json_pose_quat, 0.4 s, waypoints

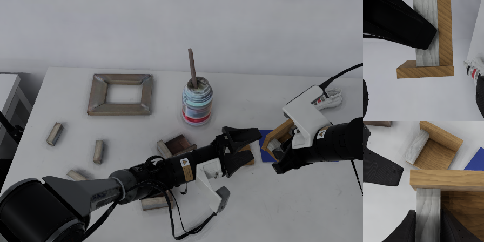R 319 -148 189, 37 32 -87, 65 -76 -1, 17. L 330 -82 187, 38 -92 2, 2 -1 -100, 84. Camera -5 38 762, 56 3 -83, 6 -100 0
{"right": {"position": [0.319, -0.148, 0.189], "rotation": [0.089, -0.909, -0.333, -0.234], "gripper": 0.017}, "left": {"position": [0.330, -0.082, 0.187], "rotation": [0.146, -0.132, 0.688, -0.699], "gripper": 0.084}}

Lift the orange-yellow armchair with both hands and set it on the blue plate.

{"right": {"position": [0.323, -0.149, 0.192], "rotation": [0.086, -0.908, -0.332, -0.242], "gripper": 0.002}, "left": {"position": [0.337, -0.089, 0.189], "rotation": [0.144, -0.138, 0.687, -0.698]}}
